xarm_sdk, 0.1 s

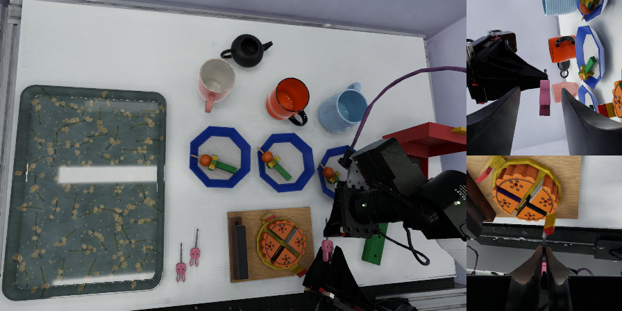R 232 -117 151, -13 17 -98, -13 -98 -15, 4. L 186 -118 154, 84 -50 -19, -13 15 -98, 43. Camera 300 200 708, 15 -21 -97, -2 -98 21
right.set_servo_cartesian([232.4, -116.9, 151.0, -171.3, 8.7, -6.4])
right.set_gripper_position(38)
left.set_servo_cartesian([186.1, -118.4, 153.7, -101.0, 3.2, -121.5])
left.set_gripper_position(449)

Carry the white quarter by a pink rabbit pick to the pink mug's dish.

right.set_gripper_position(0)
left.set_servo_cartesian([187.9, -118.7, 148.8, -101.3, 4.0, -121.4])
left.set_gripper_position(450)
